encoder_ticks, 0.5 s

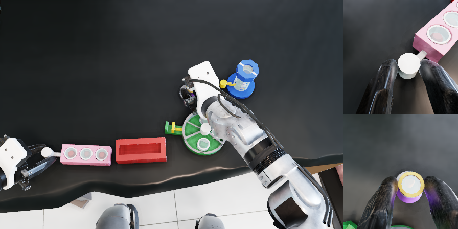R joints -53 -28 52 25 59 32 -10, 403 -25 61, 66 40 -64, 50 -86 -2, 25. L joints 8 63 -21 29 -40 -20 -44, 224 288 36, 60 -48 -64, -65 -76 -5, 22. Camera 91 -8 723, 35 3 -94, 9 -100 0
1450,1734,2641,2335,2719,2412,1934,25,2134,2764,1815,2378,1588,1819,1552,22

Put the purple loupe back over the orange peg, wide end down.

1416,1809,2657,2502,2679,2353,1997,0,2134,2764,1815,2378,1588,1819,1552,0
